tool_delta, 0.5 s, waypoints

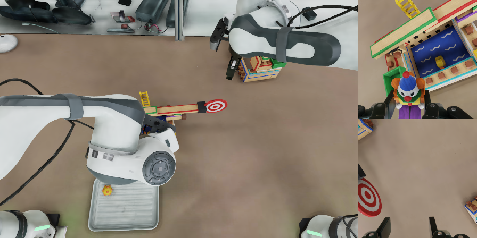R 204 663 541, 1 100 0, 38 0 92, 55. L -140 711 281, -29 82 49, 88 43 -20, 40. Camera 904, 0 89 45, 100 -1 0

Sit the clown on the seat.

R500500500500500500501 L604459516481529439460
